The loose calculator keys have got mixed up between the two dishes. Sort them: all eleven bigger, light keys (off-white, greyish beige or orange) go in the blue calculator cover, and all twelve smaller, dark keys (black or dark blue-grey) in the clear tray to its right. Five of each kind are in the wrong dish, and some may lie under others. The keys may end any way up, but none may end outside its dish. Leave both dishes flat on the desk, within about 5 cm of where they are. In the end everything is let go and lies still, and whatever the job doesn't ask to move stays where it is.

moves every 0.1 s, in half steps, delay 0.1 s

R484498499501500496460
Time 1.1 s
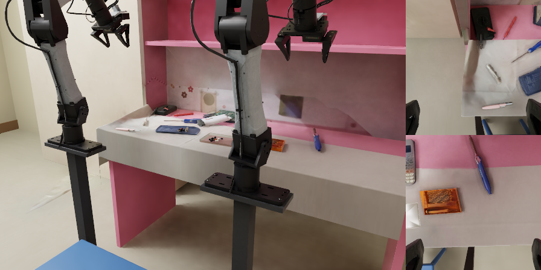C518 R571522482523589539584501446098 L419518573527586543587498450098

R468496499501500492460
R446512509497494491460
R434524517495490491467
R417562533481482495479
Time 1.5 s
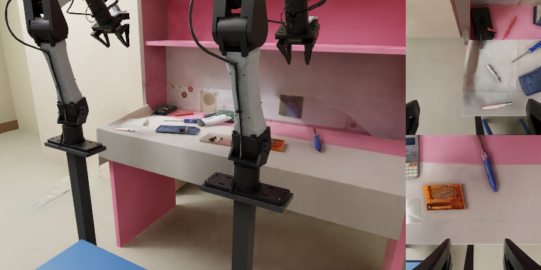C518 R562526484522590538588498453032 L419518573527586543587498450098

R407592547466474498494
R394600551460466497500
R392600553460462497500
R380596549463456502500
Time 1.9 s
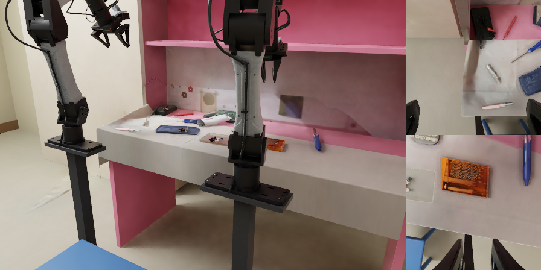C518 R543543492513597521597491478027 L419518573527586543587498450098

R374592550466450506500
R379578557476454508500
R386564562484460509500
R402556554490472510500
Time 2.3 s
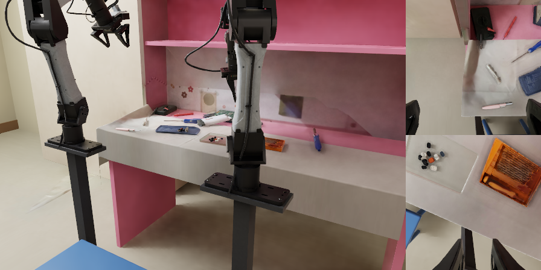C518 R523558501508600505599492506027 L419518573527586543587498450098

R412548550494482511500
R435548538496492510500
R451552524495496507500
R479548519497500506500
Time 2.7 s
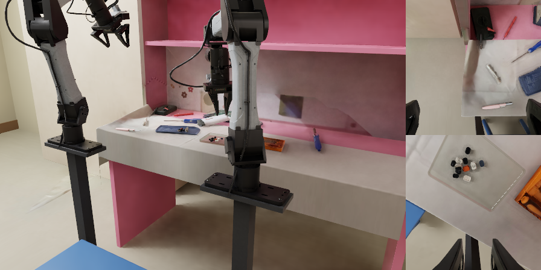C518 R513569506505600500599496516027 L419518573527586543587498450098

R496546513497500506500
R503542509495498507500
R501540504495498507500
R502530502495498505500
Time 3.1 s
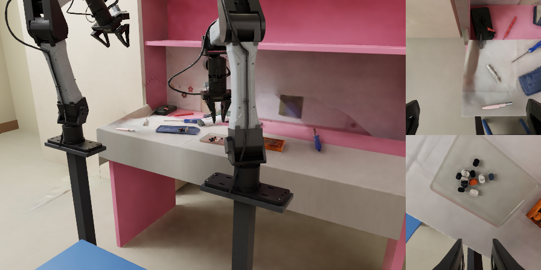C518 R512576508503600499599498516027 L419518573527586543587498450098

R500520502495498505500
R499504504499500504500
R499496508504500503500
R499494508
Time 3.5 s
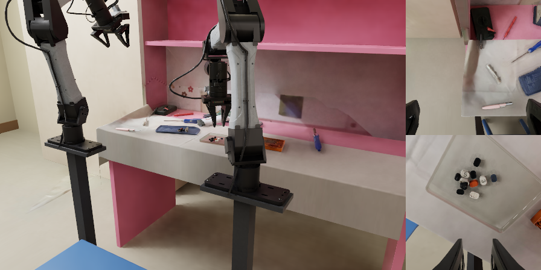C518 R512577508502600497599499517027 L419518573527586543587498450098

R499496506
R499496506
R499496506
R499496504
R499494504
R499496504
R499496504
R499496504
R499496504
R499496504
R500496502
R500496502
R500496502
R500496502
R497504506500496498490
R492514509501492492490
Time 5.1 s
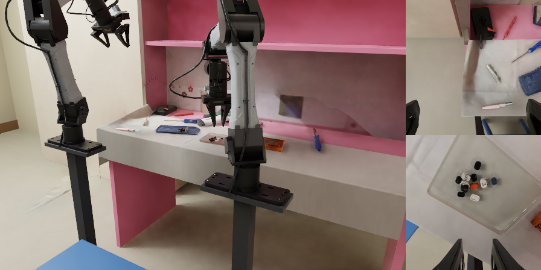C518 R512577509502600498599499517022 L419518573527586543587498450098

R491526515501492492495
R491538517499492492500
R496542510496496497500
R502542502494498501500
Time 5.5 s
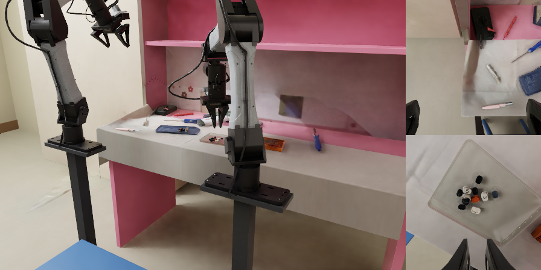C518 R511581512502600502598498519017 L419518573527586543587498450098

R505538497493498503500
R503536496493498503500
R503530494494498501500
R501526494494498501500
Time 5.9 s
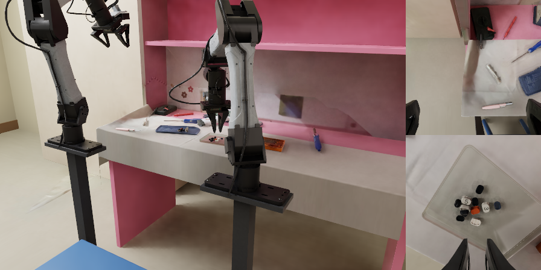C518 R511585513501600501598499519017 L419518573527586543587498450098

R501520494494498501500
R501516494494500501500
R501514494494500499500
R501514494
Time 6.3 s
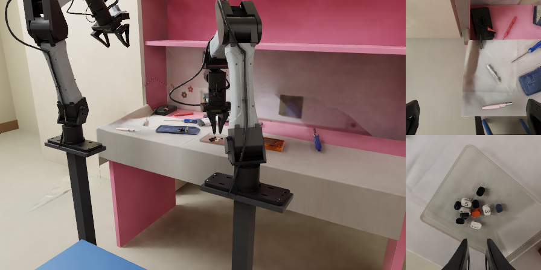C518 R511585513500600501598499520017 L419518573527586543587498450098

R501514494
R501514494
R501514494
R501514494
R501512496
R501506496
hold
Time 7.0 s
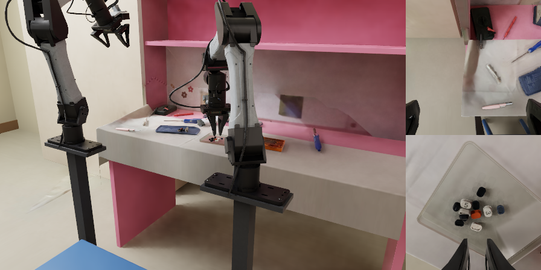C518 R511587513501600499598499520017 L419518573527586543587498450098

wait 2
R503510496
R503518494
R503526496
R502528498
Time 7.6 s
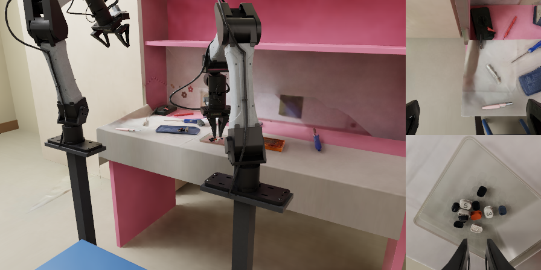C518 R511589512501600499598499520017 L419518573527586543587498450098

R502526498
R502522498
R502518498498500500500
R502516498496500499500
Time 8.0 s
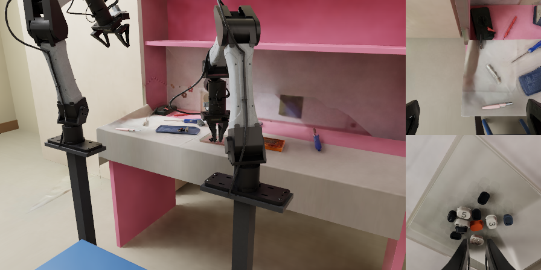C518 R511593512501600499598499520017 L419518573527586543587498450098

R502514498
R502514498
R502508500
R502502502500500500500
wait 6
R502504500498500500483
R502506500498500500483
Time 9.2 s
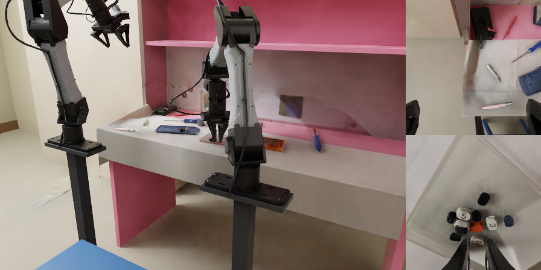C518 R511593512500600499598500520010 L419518573527586543587498450098

R502494502502500500491
R501484506506500501491
R500468510510500502491
R500452514516500501491
R492416521517500497491
R487384526517502495491
R484388534513502494491
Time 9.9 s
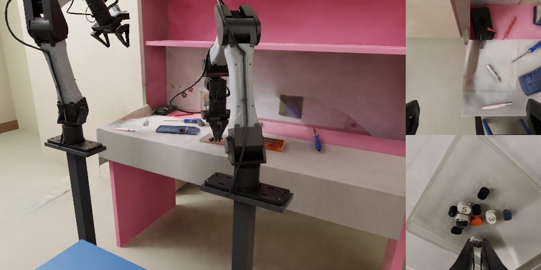C518 R512588511501600496598500520010 L419518573527586543587498450098

R482406535511502494491
R484424524509502495491
R484436520509502495491
R491476517508500501491
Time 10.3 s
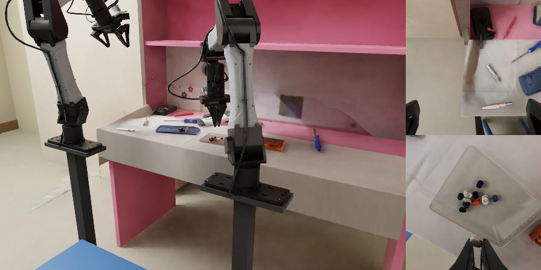C518 R511577514503600497598498519010 L419518573527586543587498450098

R495510515505500507491
R497518508501500506491
R498518498
R497506495
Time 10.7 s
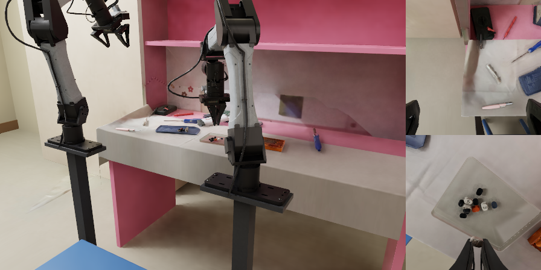C518 R510580515502600498598498519010 L419518573527586543587498450098

R496498497
R496496497
R496496497
R496496497
R496496497
R498496498
R498496500
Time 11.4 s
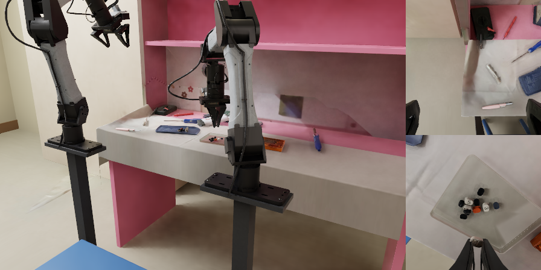C518 R510580515501600497598499519010 L419518573527586543587498450098

R498494500
R498494500
R500494500
R500494500
R500494500
R475484528513508504491
R452476555523518508491
R438488569530546513491
R425502574535568520491
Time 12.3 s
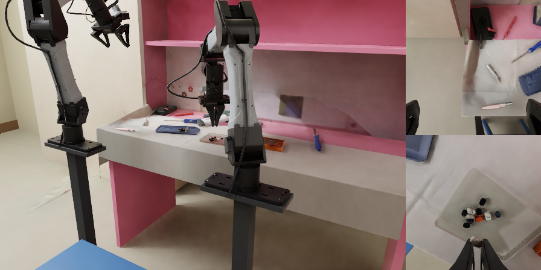C518 R507580521499600507599500512010 L419518573527586543587498450098

R425512581538586529491
R435524574536596537491
R443540561526588537491
R449552548516578537491
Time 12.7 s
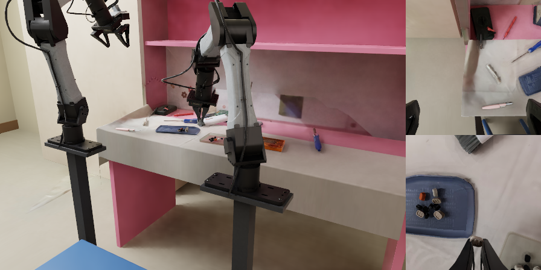C518 R495581538489592538595521476010 L419518573527586543587498450098

R458544542509554528491
R467528539505534517491
R479498529507520507514
R484472524511512504509
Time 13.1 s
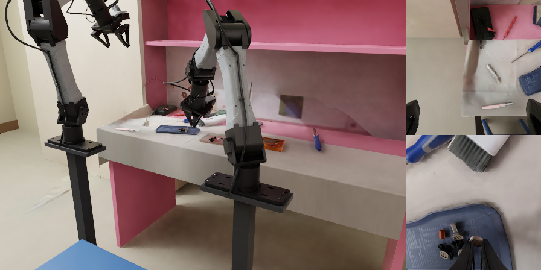C518 R490589543487590543585532458012 L419518573527586543587498450098

R493452517513506504505
R503448507511502504500
R513418494507508507500
R519390481502516511500
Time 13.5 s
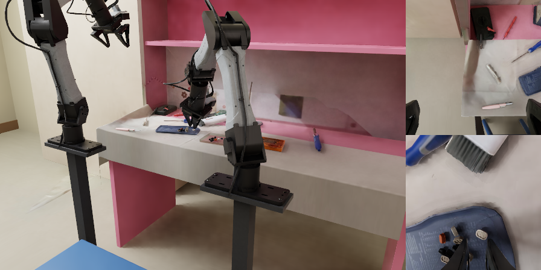C518 R490587543487589543584533457018 L419518573527586543587498450098

R541392460485542514500
R557402451473564516500
R568434449464582510500
R573460452461592502500
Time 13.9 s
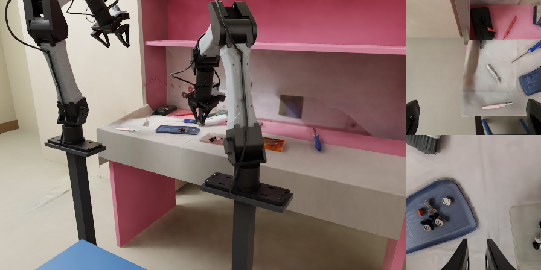C518 R500580529494598521570519431018 L419518573527586543587498450098

R568466457468590495500
R565472462475584490500
R555504473484562489500
R545530483491544490500
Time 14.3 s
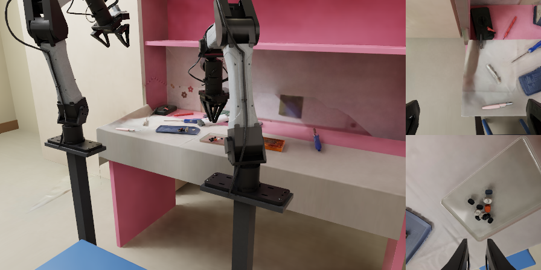C518 R510577519501600501537501407018 L419518573527586543587498450098

R526544492495522495500
R509552495492508501500
R504540503
R504532503496500501500
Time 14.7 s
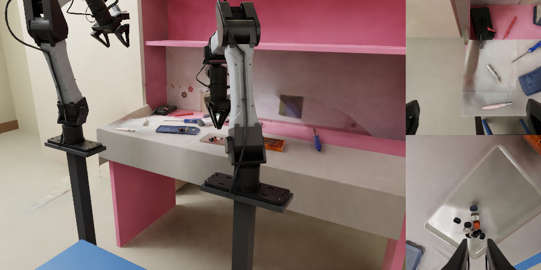C518 R512584518501600499530499405018 L419518573527586543587498450098

R504522499
R504516499
R504510499
R504508499
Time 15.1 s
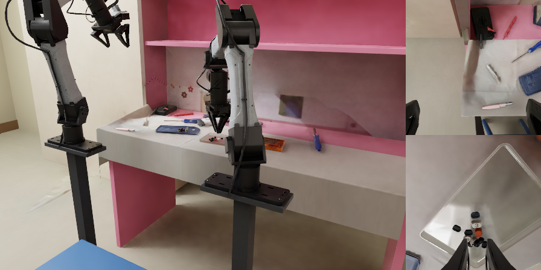C518 R512586518500600499530499405018 L419518573527586543587498450098

R504506499
R504506499
R504506499
R504506499
R504504499
R504502499
hold
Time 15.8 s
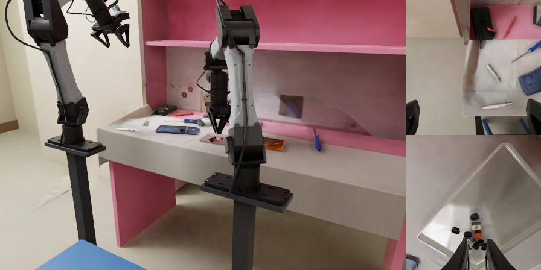C518 R512587518500600498530498405018 L419518573527586543587498450098

hold
R504508501
R506518501
R504526501
R504528499
R504524499
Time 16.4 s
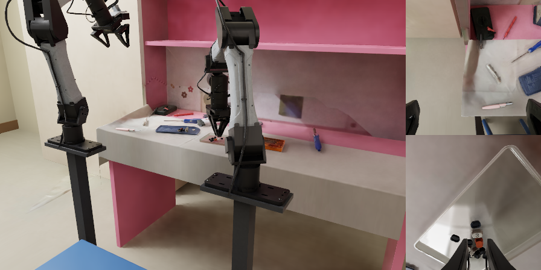C518 R513590519500600498530498405018 L419518573527586543587498450098

R502520498
R502516498
R503514496498500500500
R503510496498500500482
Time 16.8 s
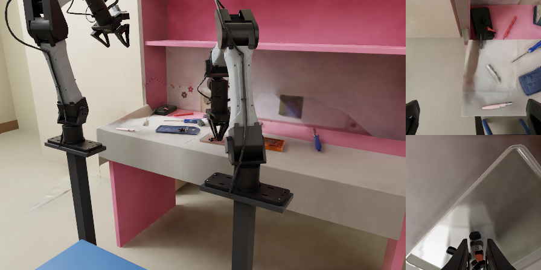C518 R513593518500600498530498405018 L419518573527586543587498450098

R503510496498500500483
R503510492494500499492
R504510490494500499492
R503496496500502500492
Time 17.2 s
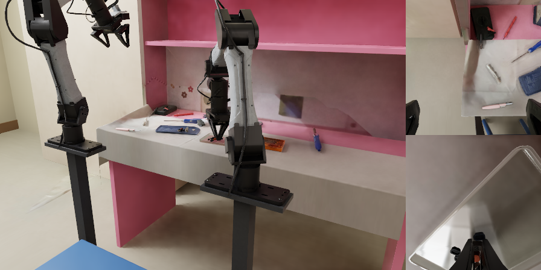C518 R513593519500600499530499405010 L419518573527586543587498450098

R502484500504502499492
R501468504510502500492
R503450509514502500492
R493416507514502498492
R482384511513504494492
R477376516515504492492
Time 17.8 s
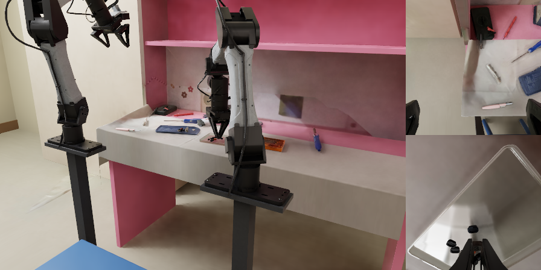C518 R513588516501600496530496405010 L419518573527586543587498450098

R471380528521504495492
R475400518519502497492
R481414515516504499492
R489468514510502502492
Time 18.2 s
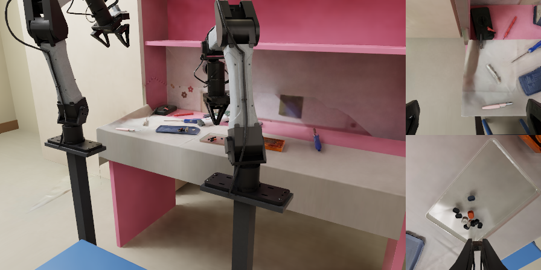C518 R511577517503600497529497404010 L419518573527586543587498450098

R496514513503500507492
R496520510
R494522501497498504492
R496512499
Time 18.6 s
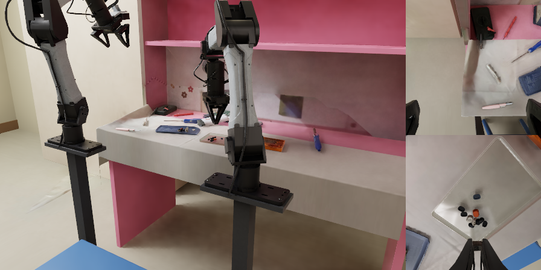C518 R510579518501600498529498404010 L419518573527586543587498450098

R496502501
R496498499
R496500499
R496500499
R496498501
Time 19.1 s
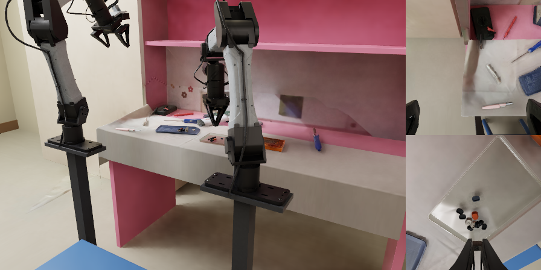C518 R510580518501600498530498405010 L419518573527586543587498450098

R496498501
R496498501
R496498501
R496498501
R496498501
R496498501
R498498502
R475488528511490504491
R454478555521480506492
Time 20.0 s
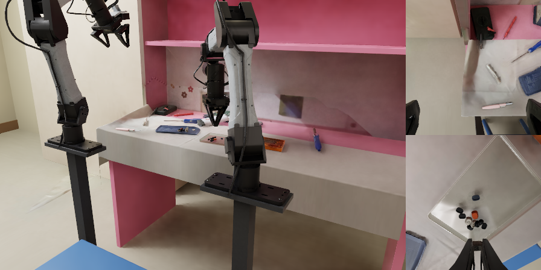C518 R510580519500600499530499405010 L419518573527586543587498450098

R439476575541460507492
R425470585557442510492
R424480580562428502492
R427486571564424495492
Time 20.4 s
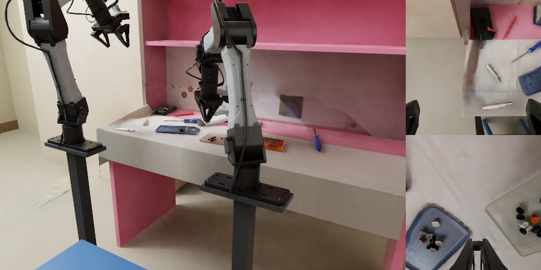C518 R500581535493596527550527418010 L419518573527586543587498450098

R441516563553434485492
R456550545538446478492
R467542539523468482492
R474536536510486488492
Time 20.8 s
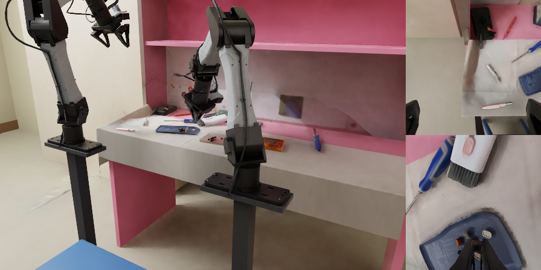C518 R492585547486585551571544446010 L419518573527586543587498450098

R482500525509496493514
R483464526514498498506
R493442519516496501500
R503438509514494502500
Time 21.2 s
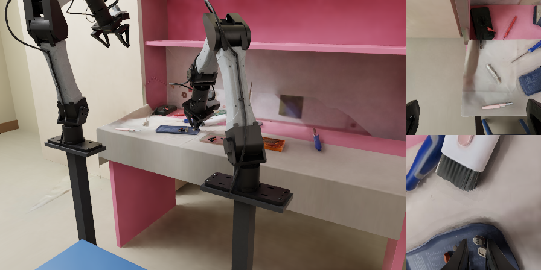C518 R491590548487586549573542446016 L419518573527586543587498450098

R509408497511500504500
R513380486507506507500
R536384455485522508500
R551396438468534507500
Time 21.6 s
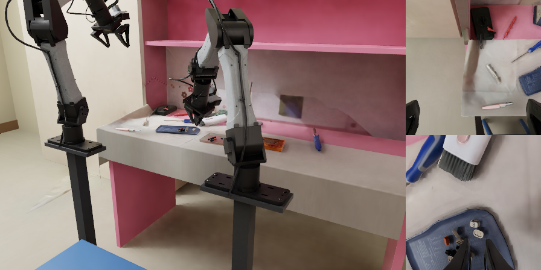C518 R495584540489591541574535442015 L419518573527586543587498450098

R562426433460548499500
R566452436455554492500
R560460445463550490500
R558470459472546487500
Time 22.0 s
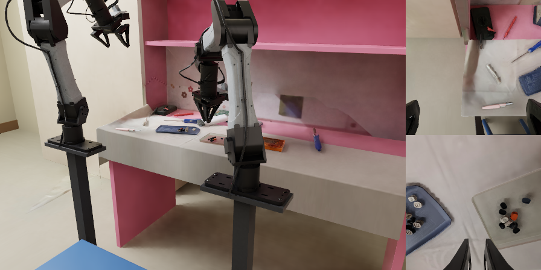C518 R505577523499600509559508420015 L419518573527586543587498450098

R545504471484534489500
R536530482491524490500
R520542491494510497500
R507548493493502503500
